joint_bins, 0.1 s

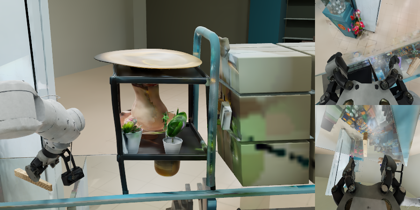R joints -39 28 24 -107 153 48 -8, 310 -464 68, 43 42 -80, -77 63 -8, 80. L joints 98 36 -123 -87 -35 -2 -46, 555 329 422, 78 -24 -57, -30 -95 -1, 120. Camera -890 -759 622, 96 -7 -27, -8 -100 -1

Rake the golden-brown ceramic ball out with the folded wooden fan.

119 127 133 131 129 128 132 169 128 128 128 128 128 128 128 255
